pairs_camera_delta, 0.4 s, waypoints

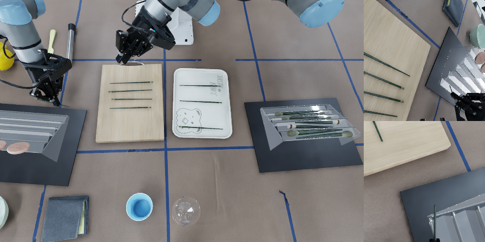R -436 -65 811, 1 72 69, -33 65 -68, 4. L -189 -198 744, -64 60 48, -58 3 -81, 21. Camera 808, 6 -41 -91

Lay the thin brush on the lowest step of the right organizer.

R: position x=-89 y=-3 z=-22 rotation rx=-13.1 ry=-18.3 rz=-7.2 grip=-4 | L: position x=+0 y=+0 z=+0 rotation rx=+0.0 ry=-0.1 rz=+0.0 grip=-1
